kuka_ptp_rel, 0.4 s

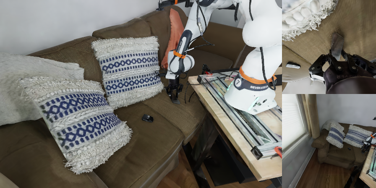R joints -82 67 8 -115 -22 165 -153, 160 -367 30, -3 28 -96, -99 -12 0, 47. Camera 557 460 844, -13 -74 -66, -98 17 0

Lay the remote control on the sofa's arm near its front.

PTP_REL {A1 2.65, A2 -8.71, A3 3.84, A4 -11.10, A5 3.05, A6 3.33, A7 12.64}
GRIP(7.4)
